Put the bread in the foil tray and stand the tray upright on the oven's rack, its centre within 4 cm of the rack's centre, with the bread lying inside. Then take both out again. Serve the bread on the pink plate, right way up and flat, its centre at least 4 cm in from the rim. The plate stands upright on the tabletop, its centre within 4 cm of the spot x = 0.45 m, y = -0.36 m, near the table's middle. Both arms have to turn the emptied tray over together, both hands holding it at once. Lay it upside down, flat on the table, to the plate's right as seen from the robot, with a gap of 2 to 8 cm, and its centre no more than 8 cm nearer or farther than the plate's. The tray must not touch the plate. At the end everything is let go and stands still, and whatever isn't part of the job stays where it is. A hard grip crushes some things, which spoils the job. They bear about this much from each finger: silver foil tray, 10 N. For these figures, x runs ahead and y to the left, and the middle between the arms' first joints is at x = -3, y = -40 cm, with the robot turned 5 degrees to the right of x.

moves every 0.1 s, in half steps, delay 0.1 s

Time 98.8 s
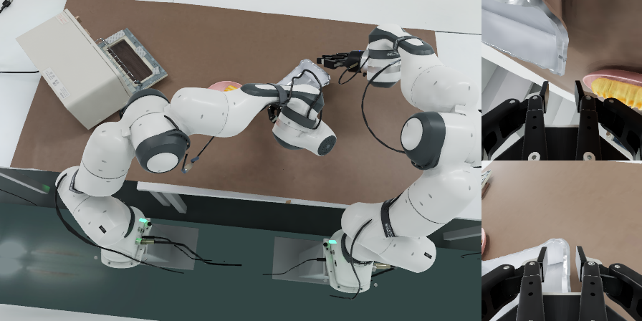C571 R577770443427554543567543561035e617667319 L533773404463554575432539438036e452684329

R491538495 L510524509
R494534497 L510514507
R494534500 L510510507
R493536502 L510510507507502498500
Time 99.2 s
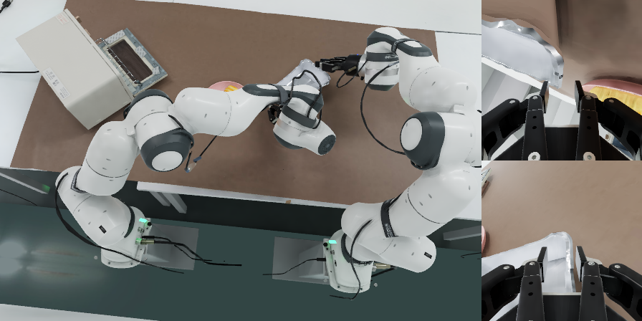C571 R576773441427554543567543560035e617667320 L533777405462556574432538437036e453687331

R493540502 L510512507507502498500
R493540502 L510512507507502498500
R494536503 L510506504507502498500
R496530504 L510502504507502498500
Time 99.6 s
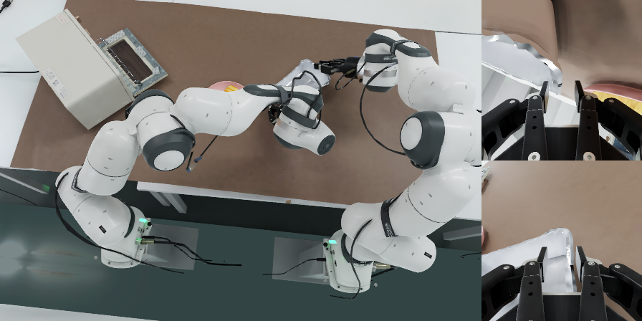C571 R575775440427554543567543560035e617668320 L533779405463556574432537437036e454688331

R496524507 L509496502507500498500
R496522507 L509494502508500497500
R496520507506500497476 L509494502508500497476
R497520506504500498476 L507494501507500498476
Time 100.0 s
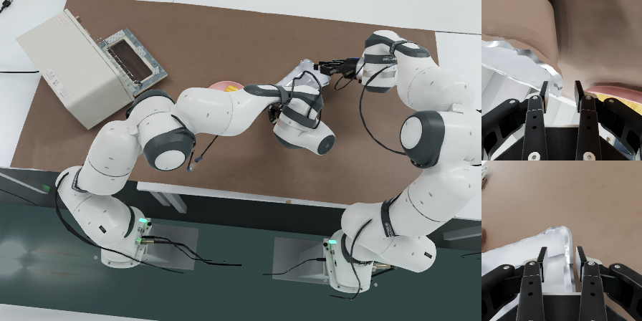C571 R575776440428554543568542560035e617668321 L534780406463556574432538437035e454688332

R499514504501500499477 L506496500507500498477
R500508506501500499492 L503498500506500500494
R496502502
hold
